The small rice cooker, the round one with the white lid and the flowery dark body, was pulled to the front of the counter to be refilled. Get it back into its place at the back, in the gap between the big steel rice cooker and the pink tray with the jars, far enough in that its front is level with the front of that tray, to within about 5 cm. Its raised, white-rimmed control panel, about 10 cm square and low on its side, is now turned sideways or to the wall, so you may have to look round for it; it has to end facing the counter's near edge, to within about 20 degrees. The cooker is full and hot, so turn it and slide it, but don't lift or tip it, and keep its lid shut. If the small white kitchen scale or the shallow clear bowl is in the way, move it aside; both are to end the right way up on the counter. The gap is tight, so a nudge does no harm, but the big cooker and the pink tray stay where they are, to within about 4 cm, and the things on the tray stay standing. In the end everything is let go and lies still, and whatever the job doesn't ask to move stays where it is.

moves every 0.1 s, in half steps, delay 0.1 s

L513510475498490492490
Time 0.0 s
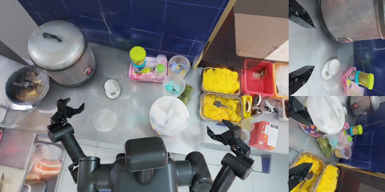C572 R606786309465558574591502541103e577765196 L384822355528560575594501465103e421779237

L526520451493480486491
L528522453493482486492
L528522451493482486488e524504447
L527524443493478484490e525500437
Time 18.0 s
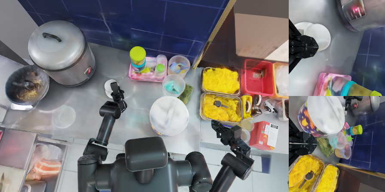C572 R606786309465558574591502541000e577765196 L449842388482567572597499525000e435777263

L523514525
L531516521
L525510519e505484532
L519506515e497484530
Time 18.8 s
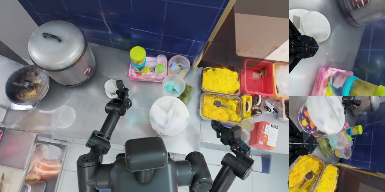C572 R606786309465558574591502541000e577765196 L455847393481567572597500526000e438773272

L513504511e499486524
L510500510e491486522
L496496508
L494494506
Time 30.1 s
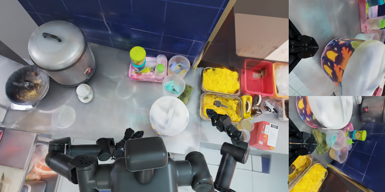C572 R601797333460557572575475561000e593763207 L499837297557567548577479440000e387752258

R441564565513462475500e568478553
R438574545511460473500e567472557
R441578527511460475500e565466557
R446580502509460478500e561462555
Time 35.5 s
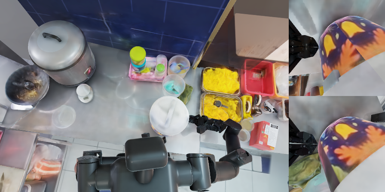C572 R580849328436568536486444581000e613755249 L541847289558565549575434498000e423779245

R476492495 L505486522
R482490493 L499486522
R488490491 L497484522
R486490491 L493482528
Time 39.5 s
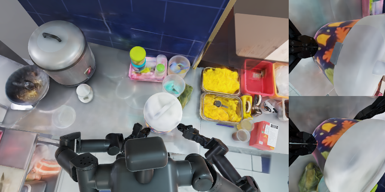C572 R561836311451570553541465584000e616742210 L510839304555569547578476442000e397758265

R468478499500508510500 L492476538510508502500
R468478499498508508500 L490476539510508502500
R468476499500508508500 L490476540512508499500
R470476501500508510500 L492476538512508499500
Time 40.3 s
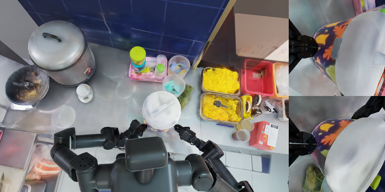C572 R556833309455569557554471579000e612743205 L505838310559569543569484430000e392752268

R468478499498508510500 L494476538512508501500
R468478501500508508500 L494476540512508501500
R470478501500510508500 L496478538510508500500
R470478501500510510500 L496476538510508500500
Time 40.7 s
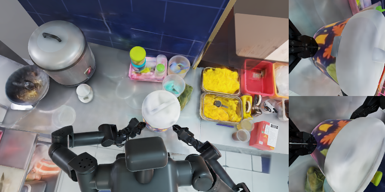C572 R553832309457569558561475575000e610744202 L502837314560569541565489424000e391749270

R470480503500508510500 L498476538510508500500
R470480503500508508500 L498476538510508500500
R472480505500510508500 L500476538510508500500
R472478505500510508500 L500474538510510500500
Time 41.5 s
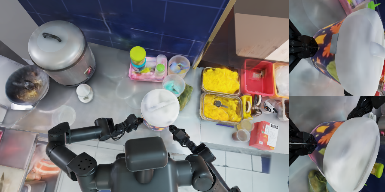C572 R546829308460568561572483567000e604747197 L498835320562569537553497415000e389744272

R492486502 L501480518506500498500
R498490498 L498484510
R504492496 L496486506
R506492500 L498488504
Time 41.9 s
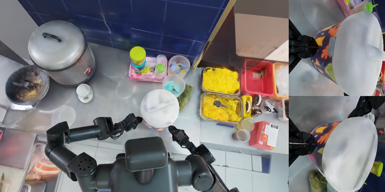C572 R546829306460567562573483566000e603747196 L496834322562568538553499415000e388743272

R506492500 L498490500
R506496496 L496494498
R506500492 L496496496
R506502492 L500494496
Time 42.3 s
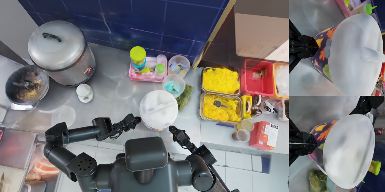C572 R547827306459566563573482566000e603745195 L495834321562568539553499415000e387742271

R508502494 L500496496
R508502494 L498498494
R508502492 L496498492
R506504490 L494500490
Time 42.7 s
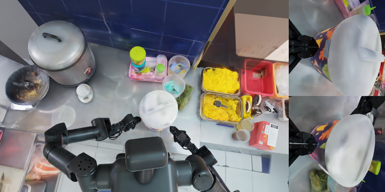C572 R548827305459566563573482566000e604744194 L494833321563567539553499415000e386742270

R506504492 L494502490
R508502492 L494502492
R508502492 L494502492
R506504492 L494502492
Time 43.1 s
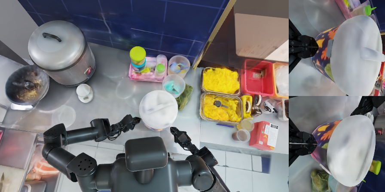C572 R549828304459566563573482566000e604743193 L493834320563567539553499415000e386742269

R504502494 L496502492
L500500494
L502500496
L502500496
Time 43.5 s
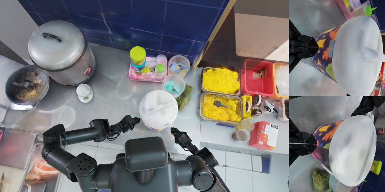C572 R549828303460567563573483566000e604742194 L492834320563567539553499415000e385742269

L500500496
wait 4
R506506508502492498500 L504504490498494498500
R515512515502486494500 L507508480494486496500
R525516521504484492500 L511510469492484494500
R521512523506482492500 L513510469492484494500
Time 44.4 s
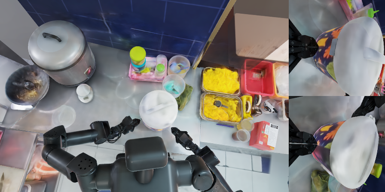C572 R551830305456567560568481571000e606743196 L493835317561567542560496420000e385743267

R517510513504490494500 L507506482494490496500
R515508515504490496500 L511506483496490496500
R517514517504486494500 L513506483496484496500
R521516523506484492500 L519510473492484494500
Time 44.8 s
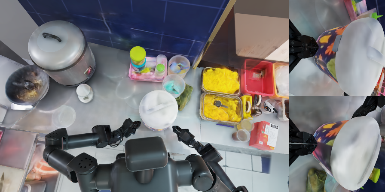C572 R554832308453567558560476576000e610743202 L494837313558567546567491427000e386746265

R517514523506482494500 L521508473492484494500
R517516523504482494500 L519508477494484494500
R519516525506484492500 L523508477494484492500
R517516525506484492500 L521512477492482494500
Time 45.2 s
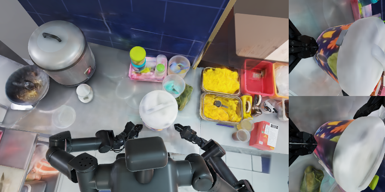C572 R557835312449567554549471582000e613745209 L498838308556566550575485436000e389751263

R517516521504482494500 L521512477492484494500
R515514525506482494500 L523510481494484494500
R515516527508484494500 L521512483494482494500
R513516527506484494500 L525512481492482494500
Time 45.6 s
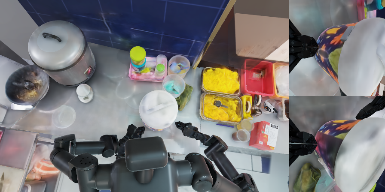C572 R559838316445567550538466586000e615747216 L502840305552567554582479446000e393757261

R515516527506484492500 L523512481492484494500
R515512529506482494500 L525510483494484492500
R513514527506482494500 L523512485494482494500
R513514531508484494500 L525512483494482494500
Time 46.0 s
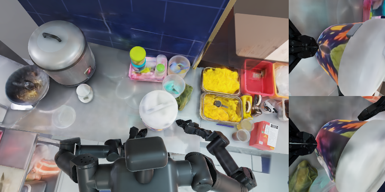C572 R562841320441567545525462589000e616750224 L506842302548567557587474458000e398763258

R511514530506484494500 L527510485494484492500
R511514530506484494500 L525512485494484494500
R509512532508484496500 L525512487494482494500
R507514532508484496500 L529510487494482492500
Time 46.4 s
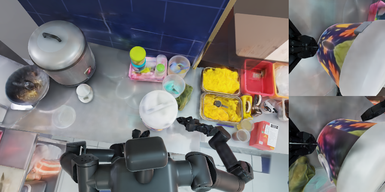C572 R563843325438567541513458590000e615753232 L511844299544567560590468470000e404768254

R507514532506484494500 L527510487496482492500
R506512534506484496500 L528510493496482494500
R504512534508484496500 L528512493494484494500
R502514534508484496500 L530510497496484492500
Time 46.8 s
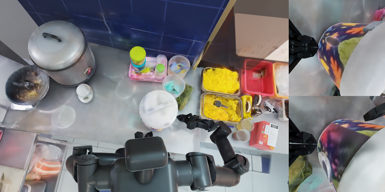C572 R564847330436568536500454589000e612757241 L516845298539567563591463483000e412774250

R502510534508484496500 L528512497496482492500
R500510534506486496500 L528510501494482494500
R497510532506486496500 L528508507494484494500
R493510530508484498500 L529508513496484492500
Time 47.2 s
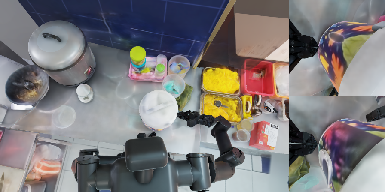C572 R563849334434568531489450586000e608760252 L521847298535567565591458495000e420778247

R495508530508486498500 L525510511496484494500
R489496523504494498500 L515498515498490496500
R480484511 L507488522
R482486497 L499486524
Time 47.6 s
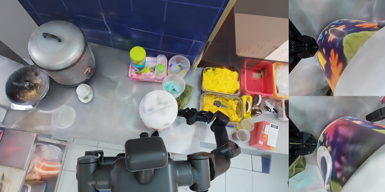C572 R560849339432567529483447583000e605761258 L525847300532568566589455502000e425779245

R492492492 L497484524
R490490492 L495484524
R488490493 L493482530
R484488491500500502500 L489480533504500500500
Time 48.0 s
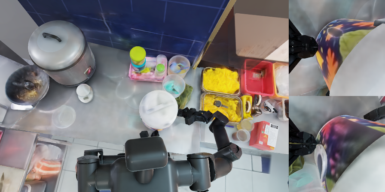C572 R560848338434569530483448584000e607760254 L525846300533569564590456502000e424779247

R482488491498502502500 L488478535506500502500
R479486487498504504500 L482478535506502502500
R477484485498504506500 L478478535508506502500
R477482483498506506500 L476480537508506504500
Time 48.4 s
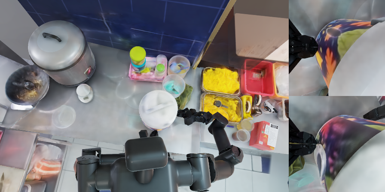C572 R559846337435569531488450585000e609759249 L522845301534570563590457498000e420777249

R477484483498506504500 L476480537508506504500
R475484481498504506500 L476480537508506502500
R473484481496506506500 L474480537510506502500
R475484483496506506500 L476480537510506504500
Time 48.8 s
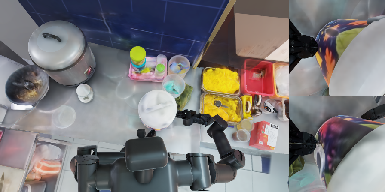C572 R558844335436569534494452587000e610758244 L518844302537569562591460491000e415775251

R473484481498504506500 L476480537508506504500
R473486483498506506500 L476480537508506504500
R473486483496506506500 L476478537510506504500
R473486483496506506500 L478480537510506502500
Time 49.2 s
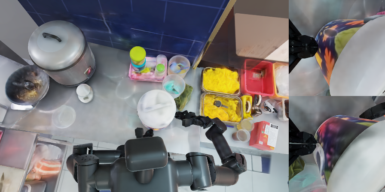C572 R556843332437569536501454589000e612757238 L514844303539570561591463484000e409772254

R473484483498506506500 L478480539510506502500
R473484483498506506500 L478480539508506504500
R473486485496506506500 L478478539508506504500
R473486487496506506500 L478478539510506504500
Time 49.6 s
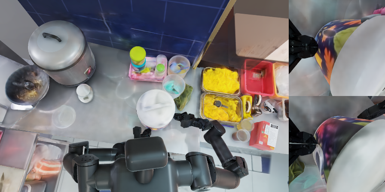C572 R554841330438569538507457590000e612756234 L510843304541569559591466477000e405768256

R473484487498506506500 L478478539510508504500
R473484487498506506500 L480478539510508504500
R471484487498508506500 L480478541510506502500
R471484489498508506500 L482480539510506502500
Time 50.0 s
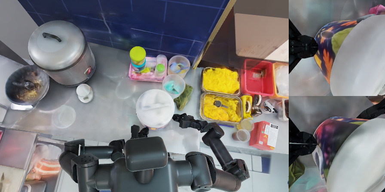C572 R553840328441569541514459590000e613756230 L507842306544569558590469469000e400765258

R467484487498506508500 L480480539510506504500
R467482489498506508500 L482478539510508504500
R465482490496506508500 L482478537510508504500
R463480490498506510500 L482480537510508504500
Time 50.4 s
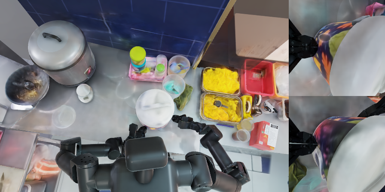C572 R552840326442570543521462590000e612755226 L503841308545569557589473462000e397761259

R461478490498506510500 L484480537508508504500
R461478490498508508500 L484480537508508504500
R461478490498506508500 L484478537510508502500
R464478492498506510500 L486478537510508502500
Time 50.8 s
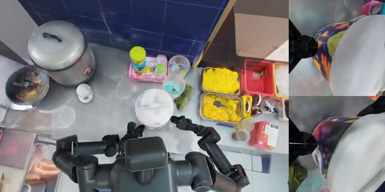C572 R549839324444570545528465589000e611755223 L499841310547569555586477455000e393757261

R464478494498506510500 L488478537510508502500
R466478494500508508500 L488478537510508502500
R466476496500508508500 L488476537510508504500
R466476496500506508500 L490476537510508504500
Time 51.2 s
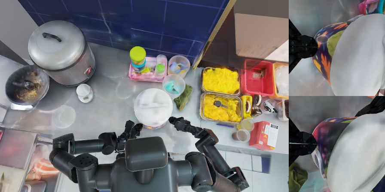C572 R546837323445569547535468588000e609756220 L496840312549569554584481449000e390754262

R466478498500508510500 L490476539510510502500
R466478498498508510500 L490476539510510502500
R466476498498508508500 L490476539510508502500
R466476498500506508500 L492476538510508502500
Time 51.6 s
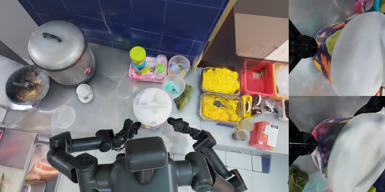C572 R544836322447569549542472586000e607757217 L492839315551569552580484442000e388750263

R466476498500506508500 L492476538510508502500
R468476499500508508500 L492474540510510502500
R468476499500508510500 L492474540510510502500
R468476499500508510500 L492474542512508501500
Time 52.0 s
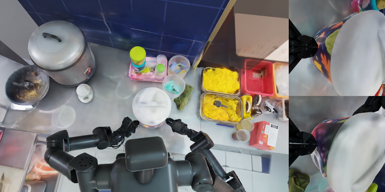C572 R541835320448569551549475584000e605758214 L489839317552569549576488436000e386747264

R470478501500508508500 L496474540512508501500
R470478501500508508500 L496474540510510502500
R470478501500508508500 L496474542510510502500
R468478501500508508500 L496474542512508501500
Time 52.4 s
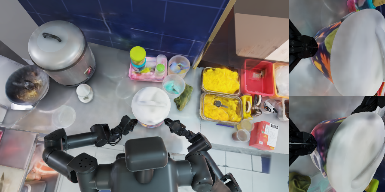C572 R538834320450569553555478580000e602759211 L487838320554569548571492430000e385745265

R470478501498508508500 L498474542512510499500
R470478503498508508500 L498472540510510500500
R470478503500508508500 L498472542510508502500
R472478505502510506500 L500472542512510501500
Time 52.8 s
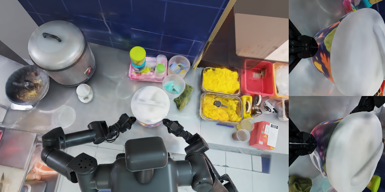C572 R535832319452569554561482577000e599761209 L484837324555570546566497425000e384742266

R474478505500510506500 L504472540512510499500
R472478505500508508500 L502472540510510500500
R474478507500508508500 L504472538510510500500
R474478507500510506500 L504472540510510500500
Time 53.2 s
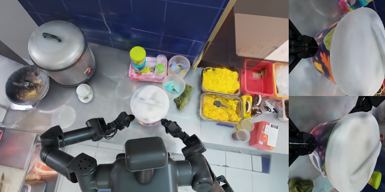C572 R532831319454569556567486572000e595763207 L482836327557569544561501420000e383740267

R474478507500510506500 L506472538510510500500
R476478507502508506500 L504472538510510500500
R478480507502508506500 L506472534510510498500
R484482507502504506500 L509474528508506498500
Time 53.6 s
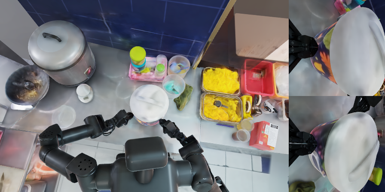C572 R529830318456569558573489568000e591764205 L480836331558569542554505416000e383739267

R492486502 L507476520506502496500
R500488500 L505480512506502496500
R504492496 L502482508506500496500
R508498494 L502486504
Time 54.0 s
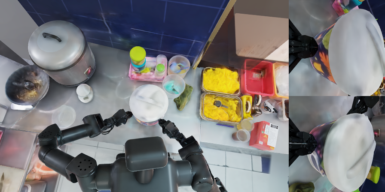C572 R528827318455567559573490567000e590764204 L479834332559568543554506416000e382738267

R510502494 L500490500
R510502494 L496494500
R508502494 L496498498
R506502494 L494500496
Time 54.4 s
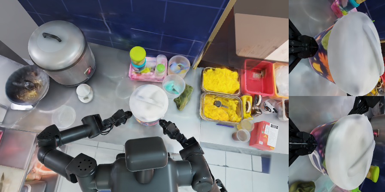C572 R530828317455567559573490567000e591762202 L478833332560567544554507416000e381737266

R506502494 L492502494
R508502494 L492502496
R508502494 L492502496
R508502494 L492502496
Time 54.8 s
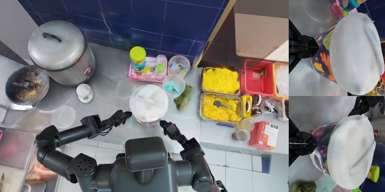C572 R531828315455567559573490567000e591761201 L477833331560567544554507416000e381737265

R506502494 L492504494
R508502496 L492504494
R508502496 L492502494
R508502494 L492502496
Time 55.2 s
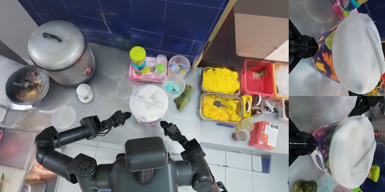C572 R532828315455566559573490567000e592760200 L475834330560567544554507416000e380737264

R504502496 L496502498
hold
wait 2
R508506508502494496500 L504504490496494498500
R517512513504486494500 L507508480494486496500
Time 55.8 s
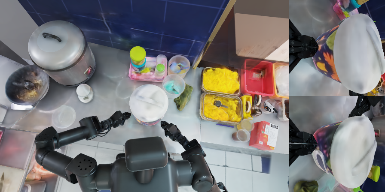C572 R532828314454567559572489568000e593760201 L475834329560567545556506417000e380737263

R523516519506484492500 L511510473494484494500
R525516521506484492500 L513510471492484494500
R521514521506482494500 L515512471492482494500
R523514523506484494500 L519510473494484494500
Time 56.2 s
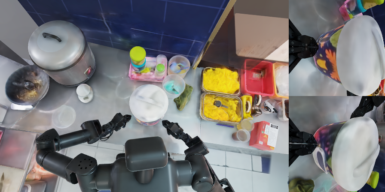C572 R536831317450566555562483577000e598759207 L477836325556567549566500425000e380739262

R523516523506484492500 L521510471492484494500
R521516523506484492500 L521510473492484494500
R519516523506482494500 L523508475494484492500
R517514523506482494500 L523508477494482492500
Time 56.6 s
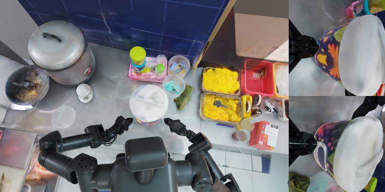C572 R539834321446566551552478583000e603759213 L480838320552567553575494434000e382743261

R519516525506484494500 L523510477494482492500
R515514523506484494500 L525508477494484492500
R515516523504484494500 L523510479492484494500
R513514525506482494500 L525508481494484492500
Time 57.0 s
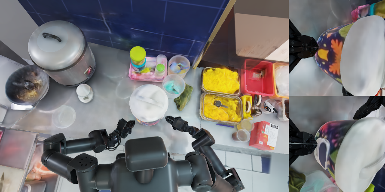C572 R542837326442567547541473587000e606759221 L483840316548568556582488444000e385748259

R515514527508482494500 L527506483496484492500
R515516525506484494500 L523512481494482494500
R513516527506484494500 L525510483494482492500
R511514528506484494500 L527510485494484492500
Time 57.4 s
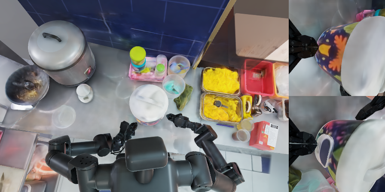C572 R544840330439567543528468590000e607760229 L488841313544567560588482456000e388753258

R511514530506484494500 L527512485494484492500
R511514530506482494500 L527510487494482492500
R511514530508482496500 L525510485494482492500
R509514530508484496500 L527510487496484492500
